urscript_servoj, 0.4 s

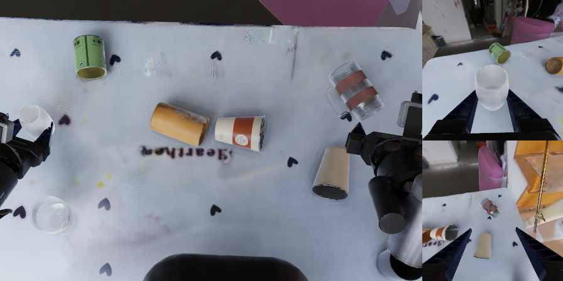R joints -35 -94 45 -137 -28 59 -3, 421 -333 240, 74 -10 -67, -14 -99 0, 102. L joints -7 58 -28 -76 9 -11 44, 473 381 78, 87 -26 -41, -28 -96 0, 57. Camera 118 -13 1130, 29 1 -96, 3 -100 0
servoj([-0.6033, -1.6368, 0.7877, -2.3852, -0.4846, 1.0333, -0.0524]) # right
rq_move(3) # right
servoj([-0.1243, 1.0059, -0.4869, -1.3267, 0.1544, -0.1962, 0.7730]) # left
rq_move(115) # left

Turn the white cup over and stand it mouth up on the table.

rq_move(0) # right
servoj([-0.1913, 0.8808, -0.4818, -1.0554, 0.1263, -0.3751, 0.8122]) # left
rq_move(217) # left
